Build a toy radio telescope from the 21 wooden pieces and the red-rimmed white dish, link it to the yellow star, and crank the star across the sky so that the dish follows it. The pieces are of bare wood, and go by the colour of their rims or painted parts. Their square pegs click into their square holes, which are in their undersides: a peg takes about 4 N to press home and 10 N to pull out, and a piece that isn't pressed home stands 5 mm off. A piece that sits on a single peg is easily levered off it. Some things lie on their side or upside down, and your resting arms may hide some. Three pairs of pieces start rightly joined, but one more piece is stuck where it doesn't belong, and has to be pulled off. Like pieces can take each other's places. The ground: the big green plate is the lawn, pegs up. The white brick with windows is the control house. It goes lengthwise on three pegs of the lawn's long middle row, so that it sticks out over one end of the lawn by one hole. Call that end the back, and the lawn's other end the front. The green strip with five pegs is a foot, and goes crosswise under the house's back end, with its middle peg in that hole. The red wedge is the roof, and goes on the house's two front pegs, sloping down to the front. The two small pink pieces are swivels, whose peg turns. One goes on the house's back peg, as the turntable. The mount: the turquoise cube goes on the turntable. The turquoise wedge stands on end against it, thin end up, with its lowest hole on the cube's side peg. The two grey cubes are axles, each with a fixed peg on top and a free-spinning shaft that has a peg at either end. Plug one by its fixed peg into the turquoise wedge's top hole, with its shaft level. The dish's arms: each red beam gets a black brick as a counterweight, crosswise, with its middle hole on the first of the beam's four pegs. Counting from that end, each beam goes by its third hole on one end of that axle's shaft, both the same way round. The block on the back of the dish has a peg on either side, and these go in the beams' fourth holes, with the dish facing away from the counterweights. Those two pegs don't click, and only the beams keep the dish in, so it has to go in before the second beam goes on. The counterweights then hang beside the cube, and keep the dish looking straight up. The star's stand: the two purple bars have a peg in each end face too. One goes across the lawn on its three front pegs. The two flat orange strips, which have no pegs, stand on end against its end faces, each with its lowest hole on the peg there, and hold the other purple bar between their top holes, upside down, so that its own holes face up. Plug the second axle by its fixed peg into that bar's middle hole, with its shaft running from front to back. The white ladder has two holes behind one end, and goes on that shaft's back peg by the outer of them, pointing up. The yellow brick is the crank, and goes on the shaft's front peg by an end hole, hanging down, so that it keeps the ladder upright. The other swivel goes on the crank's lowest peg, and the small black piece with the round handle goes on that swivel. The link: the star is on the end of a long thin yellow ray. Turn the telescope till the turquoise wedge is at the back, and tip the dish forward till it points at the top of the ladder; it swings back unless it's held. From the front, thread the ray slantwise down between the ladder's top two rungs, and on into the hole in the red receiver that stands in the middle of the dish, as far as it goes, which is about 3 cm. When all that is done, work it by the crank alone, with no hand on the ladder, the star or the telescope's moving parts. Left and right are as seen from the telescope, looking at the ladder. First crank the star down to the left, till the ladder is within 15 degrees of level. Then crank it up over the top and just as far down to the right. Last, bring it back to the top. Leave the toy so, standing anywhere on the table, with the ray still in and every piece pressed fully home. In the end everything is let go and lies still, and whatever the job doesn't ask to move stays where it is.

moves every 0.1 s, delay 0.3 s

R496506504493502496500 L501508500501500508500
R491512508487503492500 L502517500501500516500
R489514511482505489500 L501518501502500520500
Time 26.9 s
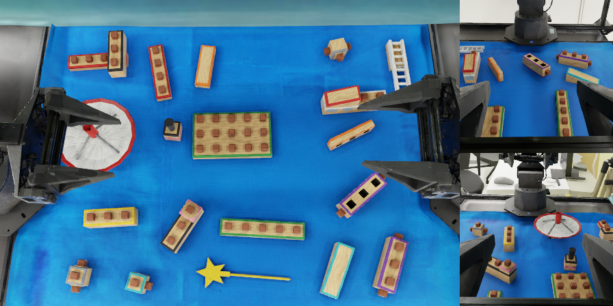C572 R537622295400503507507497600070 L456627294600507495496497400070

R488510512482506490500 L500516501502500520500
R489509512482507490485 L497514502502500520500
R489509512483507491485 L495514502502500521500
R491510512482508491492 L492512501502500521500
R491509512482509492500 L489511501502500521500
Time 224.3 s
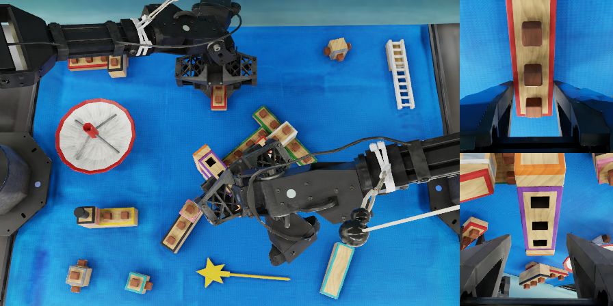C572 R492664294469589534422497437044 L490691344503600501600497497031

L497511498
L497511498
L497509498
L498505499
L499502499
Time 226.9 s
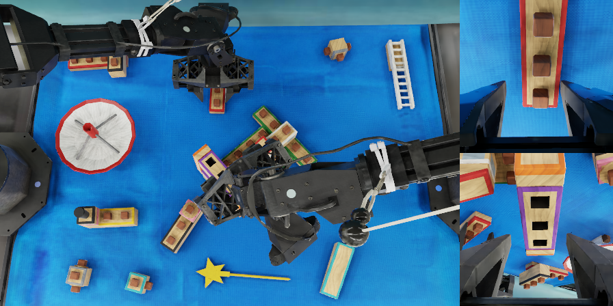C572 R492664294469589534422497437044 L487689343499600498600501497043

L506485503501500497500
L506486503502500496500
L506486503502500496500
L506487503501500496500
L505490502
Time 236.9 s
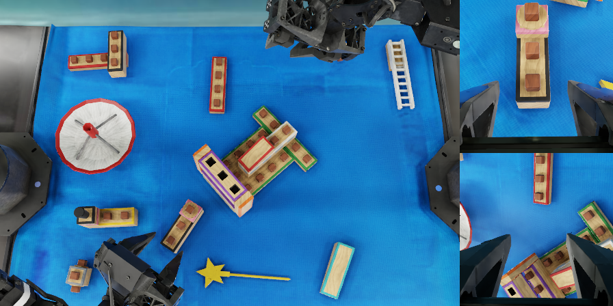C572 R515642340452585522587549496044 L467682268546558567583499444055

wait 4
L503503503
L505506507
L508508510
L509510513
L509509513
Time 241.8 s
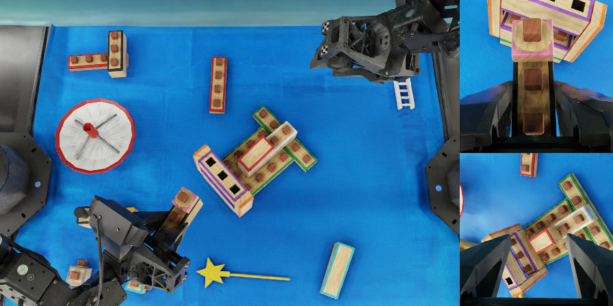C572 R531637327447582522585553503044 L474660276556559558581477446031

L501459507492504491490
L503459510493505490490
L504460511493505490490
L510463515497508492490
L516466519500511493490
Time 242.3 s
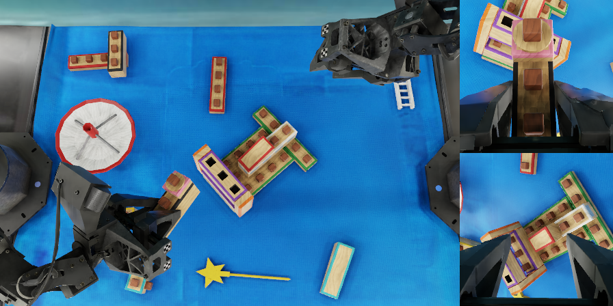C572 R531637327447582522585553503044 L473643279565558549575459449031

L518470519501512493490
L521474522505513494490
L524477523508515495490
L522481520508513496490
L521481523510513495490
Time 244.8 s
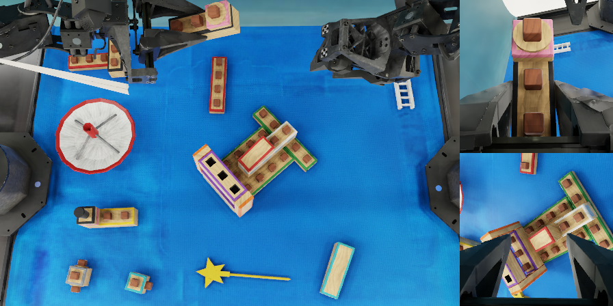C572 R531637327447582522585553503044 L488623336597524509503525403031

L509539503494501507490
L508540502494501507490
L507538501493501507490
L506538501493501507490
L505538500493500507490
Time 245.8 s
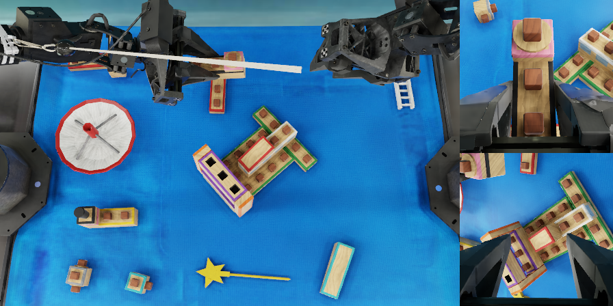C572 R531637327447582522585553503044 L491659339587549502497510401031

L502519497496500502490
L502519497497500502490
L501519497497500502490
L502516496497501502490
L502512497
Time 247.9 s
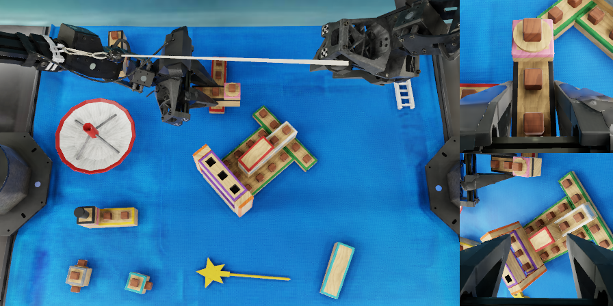C572 R531637327447582522585553503044 L489681338581558497497500400031

L502499500
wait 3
L500500500501501501490
L499502500502502501490
hold
L500502501
L500502501
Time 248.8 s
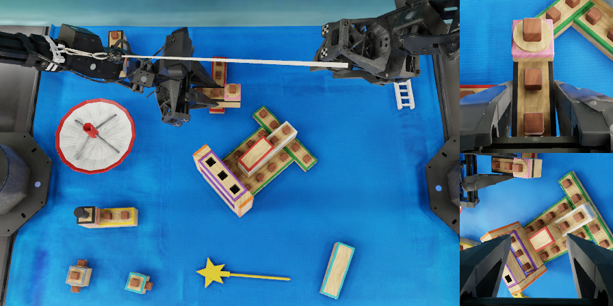C572 R531637327447582522585553503044 L489682337581559497495501400031

L500503501
hold
hold
L500501501
L500502500
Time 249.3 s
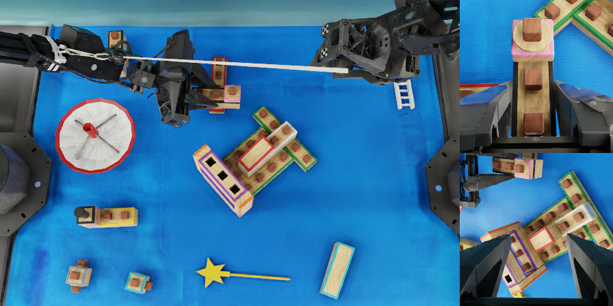C572 R531637327447582522585553503044 L489683337581559497495502400031

L500502501
hold
L500502500
L500503500
L500502500
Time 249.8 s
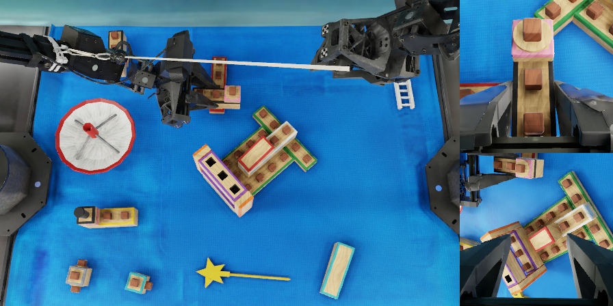C572 R531637327447582522585553503044 L489683337581559497495502400031

hold
hold
hold
hold
hold
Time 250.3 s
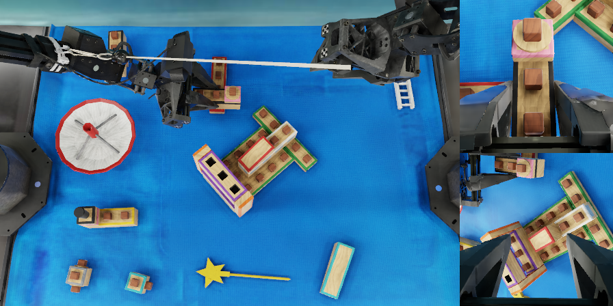C572 R531637327447582522585553503044 L490684337581559497495502400031

L500503500
L500504500
L499505499500500501490
L498507499
L496508499500501502490
L495510499500501503490
L494512498501501504490
L494513498501501504490
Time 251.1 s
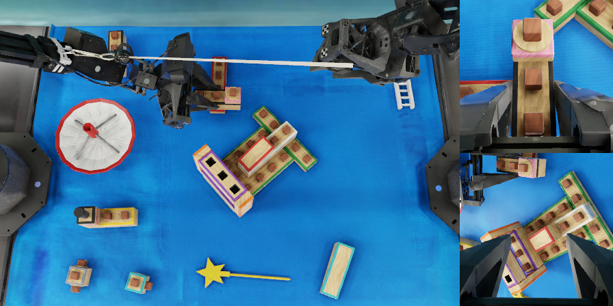C572 R531637327447582522585553503044 L490685337581559497495502400031

L494512498501501504490
L492513498500501505490
L500500500500500500490
hold
hold
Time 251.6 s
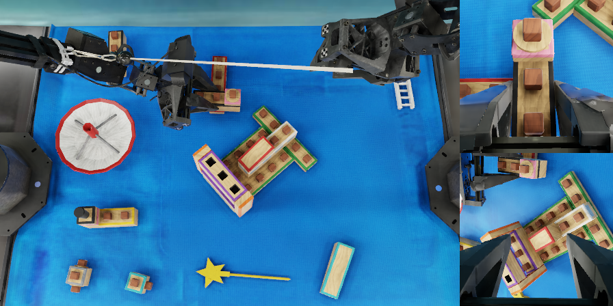C572 R531637327447582522585553503044 L490686337580560496493503400031

hold
R493501503495506499500
R486502505490512498500
R480502507487516498500
R479502507487517497500
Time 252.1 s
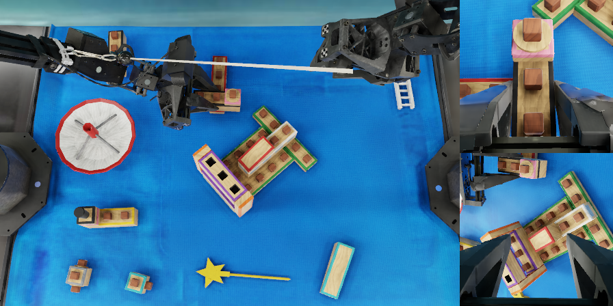C572 R530638327449584521585552497044 L490686337580560496494503400031

R479503507488518497506
R478503507488518497506
R478504506489518496500
R478505506489518496500
R479506505490518496500
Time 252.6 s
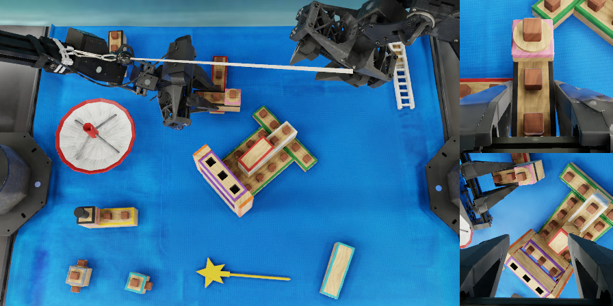C572 R523640330458589517582546467049 L490686337580560496494503400031

R479506505490518496500
R479507505490519496500
R480508505491519496500
R481508505492519496500
R481509505492519496500
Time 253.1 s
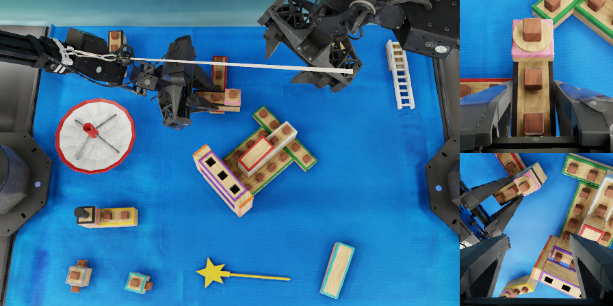C572 R514645333469594512570532436049 L490686337580560496494503400031

R482510504493520495500
R482511504493520495500
R483512503494519495500
R483512503494520495500
R485512503495520495500
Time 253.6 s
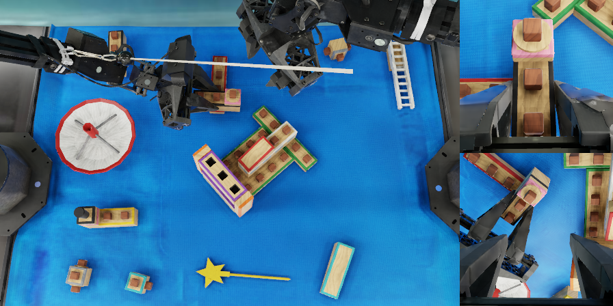C572 R507651335479598508548518414049 L490686337580560496494503400031

R485513502495520495500
R485514502495521494500
R486515502496521494500
R489515501497518495500
R492513501498514496500
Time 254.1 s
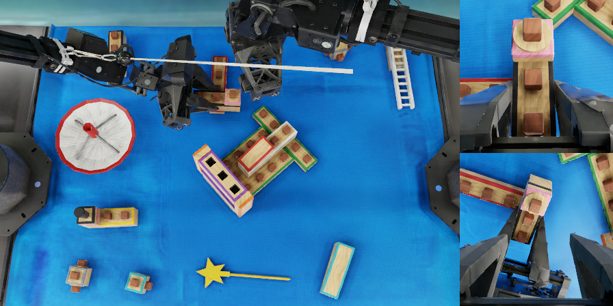C572 R500660337491599504519506402049 L490686337580560496494503400031

R493509500499510497500
R495504500499507498500
R496502500500504500500
R497501500
R498502499
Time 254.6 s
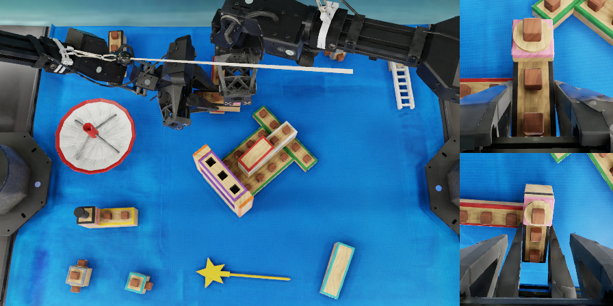C572 R497668338499600502498502400049 L490686337580560496494503400031

R499503499
R500505498
R501505498
R502502498
R502499498
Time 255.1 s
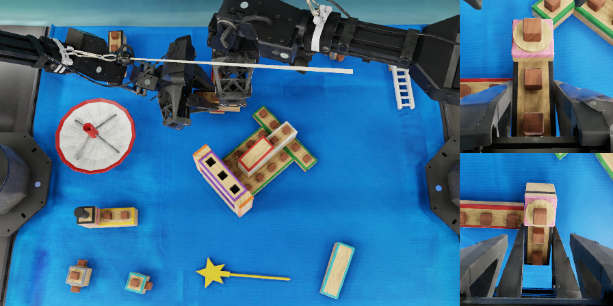C572 R496671338498600502497502400049 L490686337580560496494503400031

R502497498
R501496498
R501496498
R502497499
R501497499
R501497499
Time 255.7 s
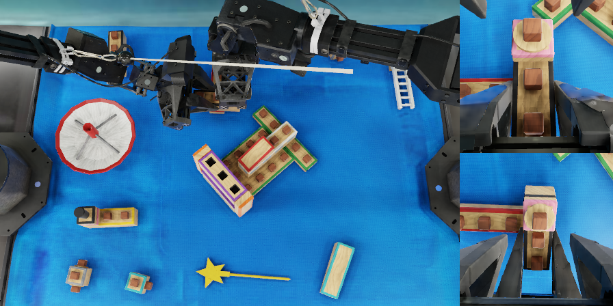C572 R496672338498600502497502400049 L490686337580560496494503400031

R500496499
R499496499
R499497499
R500497500
R500497501
R500498501
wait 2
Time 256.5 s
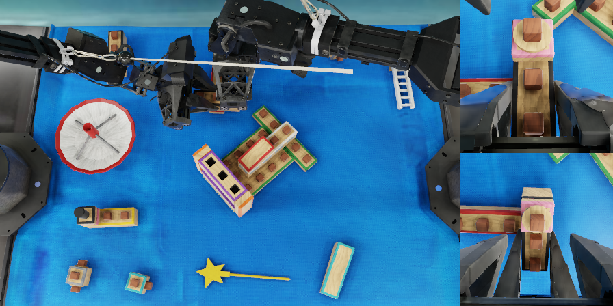C572 R496672337499600502497502400049 L490686337580560496494503400031

hold
R500505500500501500500
R499510500
R499515499500502500500
R500519500
R500521500
R500522499
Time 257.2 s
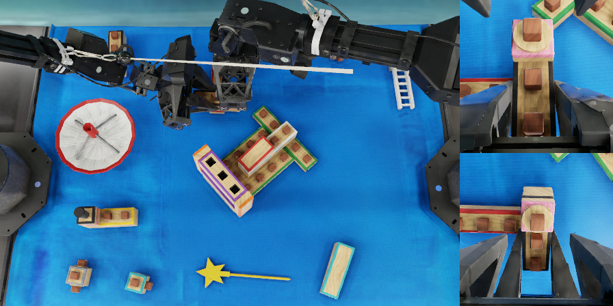C572 R496673337497600503495502400049 L490686337580560496494503400031

R500518499
R500518499
R501519499
R501518499
R501517499
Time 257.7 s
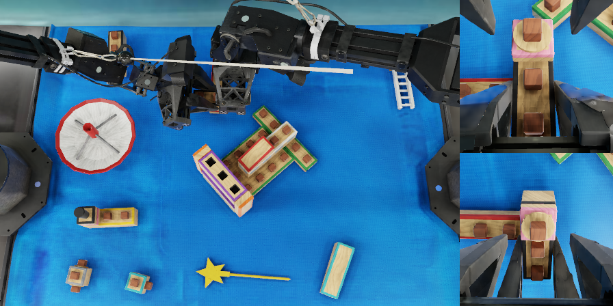C572 R496677338496600503494503400049 L490686337580560496494503400031

R501517499
R501518499
R501518499
R501515499
R501513498
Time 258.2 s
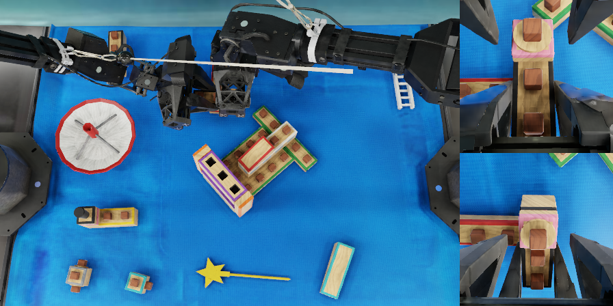C572 R495681338496600503494503400049 L490686337580560496494503400031

R502511498
R502511498
R501510498
R501510499
R501507499
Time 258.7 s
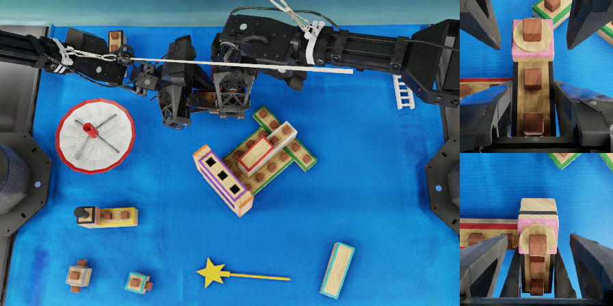C572 R496682338496600503494503400049 L490686337580560496494503400031

R501504499
R500502500
R500502500
hold
hold
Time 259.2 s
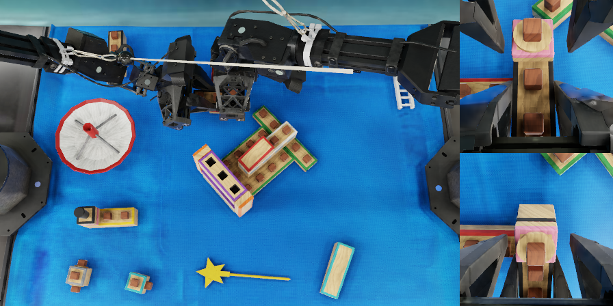C572 R496684337498600502494502400049 L490686337580560496494503400031

hold
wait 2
R499498501500501501460
R499498501500501501460
R499498501500501501464
R499498499500500501471
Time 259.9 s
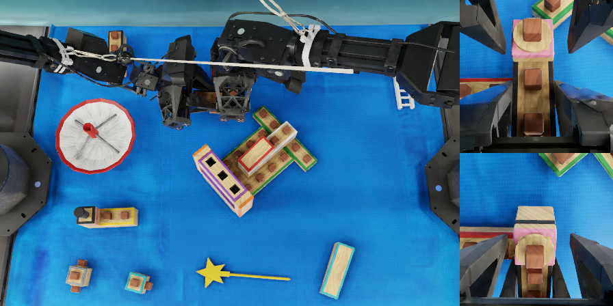C572 R496684337498600502494502400037 L490686337580560496494503400031

R499499499499500501471
R500499499499500501471
R500499500
R500499499
hold
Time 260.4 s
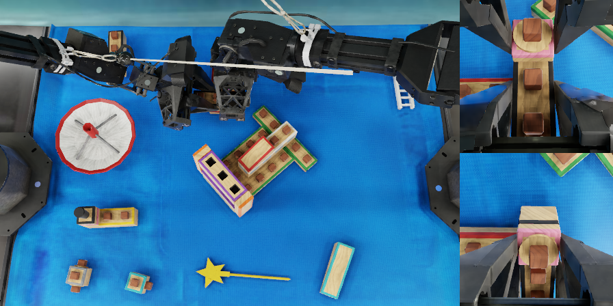C572 R496684338498600502493502400030 L490686337580560496493503400031

hold
L493511498501502504490
R500499500 L486522496503503509490
L483526497504504511490
L481529496503504512490
R501498501 L482529497502503511490
R499496502501500500490 L483528497502503510490
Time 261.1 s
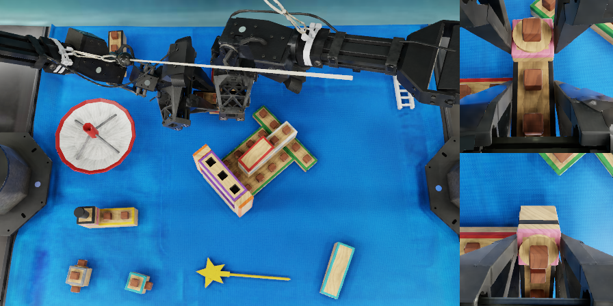C572 R496684337497600501493501400030 L489686337579561496491505401031

R499494502 L483528497501502510490
R498492503501500502490 L482528496501502510490
R497490504 L483528497501501510490
R497489503 L483529496500502510490
R497486504 L484527497500501509490
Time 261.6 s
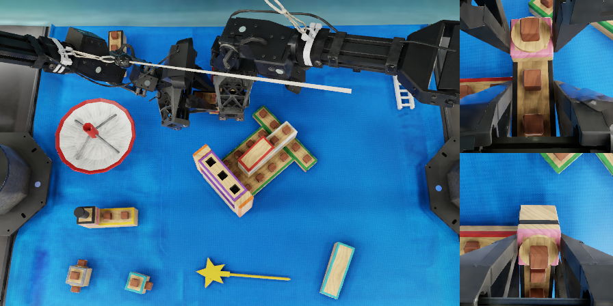C572 R495684337497600501493501400030 L489686337579562496490506401031

R497483504502500502490 L485526497500501508490
R497481504 L488521498499500506490
R497479503 L490517499498499505490
R497478504 L492515499498499504490
R497477504 L493513500498499503490
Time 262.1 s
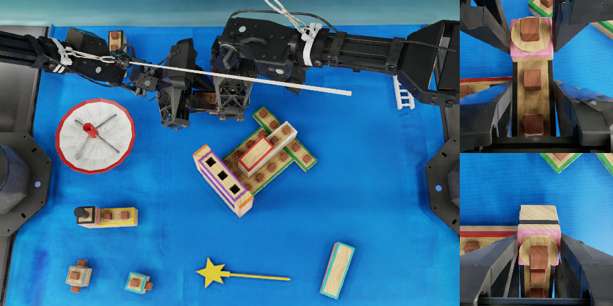C572 R496684337497600501493501400030 L489686337579562496490507401031

R497477505502500502490 L494511501498498502490
R497476505 L495508503498498502490
R497477504502500503490 L495507503498498501490
R496477505502500503490 L496506503
R496477505502500503490 L496506504499498501490
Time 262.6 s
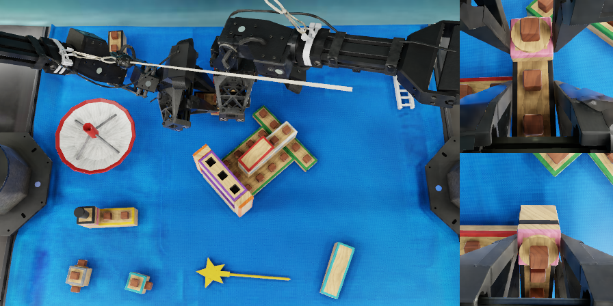C572 R496683337499600500493500400030 L490686336580560495490505401031

R495477505502500504490 L495508504499498502490
R495478505502500504490 L494508504499498502490
R495479505502500504490 L494509504499498503490
R495479506502500504490 L494508504499498503490
R495479505502500504490 L493509504499498503490
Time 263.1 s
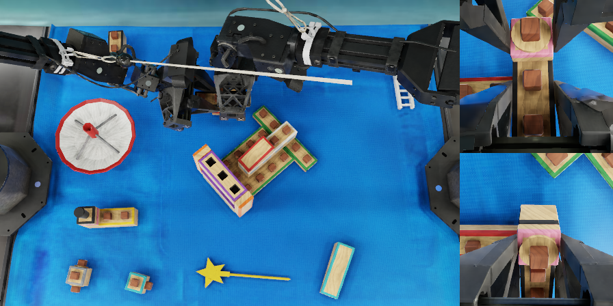C572 R497683337500600500493500400030 L490685336580559495491505401031

R495481505502500504490 L493510504499498503490
R495483505502500504490 L494510504499498503490
R495485503502500504490 L493511503499499503490
R495486503501501504490 L493512502499499504490
R495487502501500504490 L493513502499499504490
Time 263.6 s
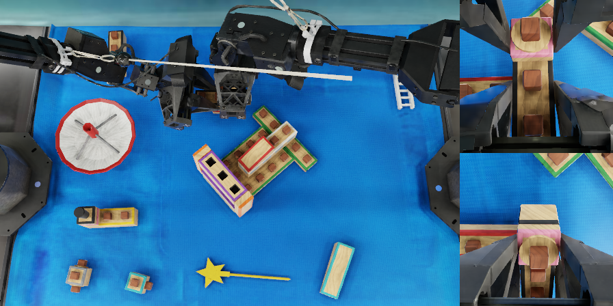C572 R497681337500600501493501400030 L491684337581558496492505400031

R496488502501500504490 L494513501499499504490
R496488500501500503490 L494514500499500504490
R497488500501500503490 L494514499499500504490
R498489499 L494514499499500504490
R498490499 L494514498499500504490
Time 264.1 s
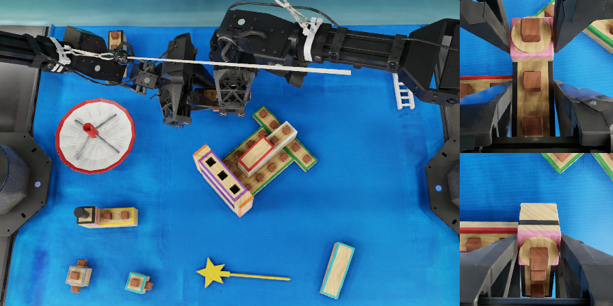C572 R496681338499600501493501400030 L490683337581558497492505400031

R498491498 L494514498499500504490
R498491498 L494514498499500504490
R499491499 L494514498499500504490
R499491499 L494514498499500504490
R499491499 L494514498499500504490
R499491499 L494514498499500504490
R499491499 L494514498499500504490
R499498499 L494516498500501504490
R500506499500500500490 L493517498501502504490
R501512498 L492517497500502504490
R502517498499500498490 L493516497500501504490
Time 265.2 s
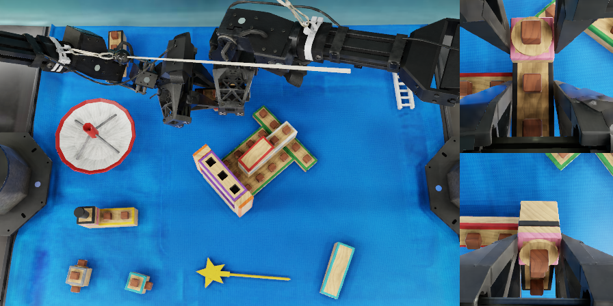C572 R496680338498600501493501400030 L490683338581558497492505400031

R503519497499499497490 L493516496500501504490
R504519497498499496490 L494515496499501504490
R504520497498499496490 L494515496499501504490
R505520496498499496490 L494515497499501504490
R505520497498499496490 L494514497499501504490
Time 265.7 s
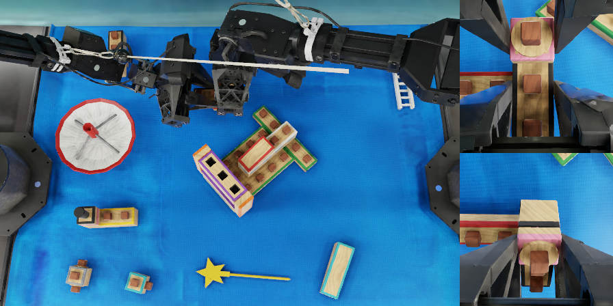C572 R495681339496600502492502400030 L490684338581558497492507401031

R505518497498499496515 L495514496499501504490
R505517497498499495515 L496512496499501504490
R505515497499499495512 L496511497499500503490
R513554498496500486500 L497508498
R516584500493501480500 L497508498
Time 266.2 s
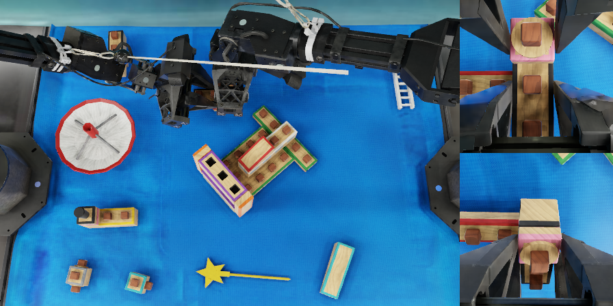C572 R493670338487599505492504400042 L489686338581559497491506401031

R516589501493501479500 L497508498
R516588501493501479500 L497508498
R516588502493501479500 L497508498
R516589502493501479500 L497508498
R515589502493501479500 L497508497
R514587502493501480500 L497508497
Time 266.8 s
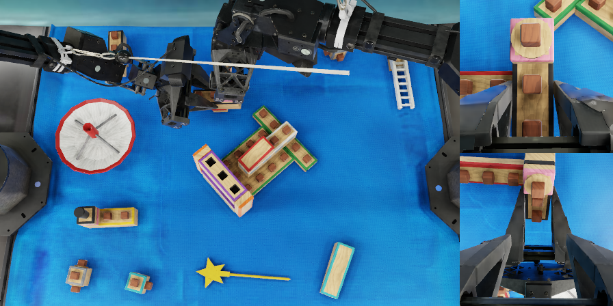C572 R492661337481598507493506400044 L489686338581559497492506401031

R513579501494501482500 L497508497
R511565501495501485500 L497508497
R510552500495501487500 L497508497
R508541499496500490500 L497508497
R506537499496500491500 L497508497
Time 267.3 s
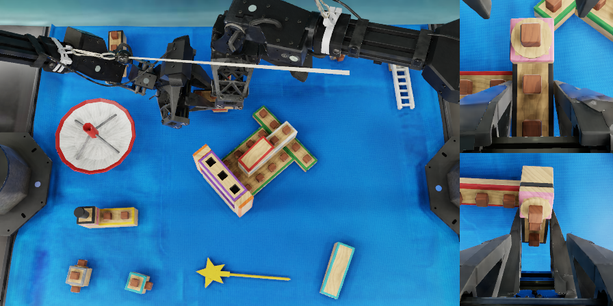C572 R494671337491599504493504400044 L489686338581559497492506401031

R505535500497501492500 L497508497
R505535500497501492500 L497508497
R504535500497500492500 L497508497
R504535500497500493500 L497508497
R503535501497500493500 L497508497
